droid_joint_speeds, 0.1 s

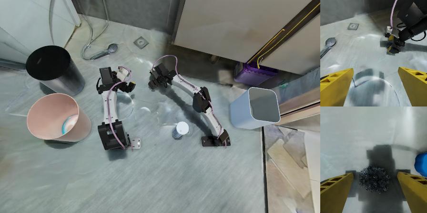R joints 42 150 132 -43 0 0, 462 96 21, 36 32 -88, 66 -75 0, 94. L joints 12 80 62 -33 34 35, 369 293 197, 63 -44 -64, -58 -81 -1, 93. Camera -119 185 1045, 34 -10 -93, -4 -99 10

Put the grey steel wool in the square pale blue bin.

[-0.01, -0.02, -0.04, 0.02, 0.00, -0.01, 0.00, 0.00, 0.00, 0.00, 0.00, 0.00, 0.00, 0.00]
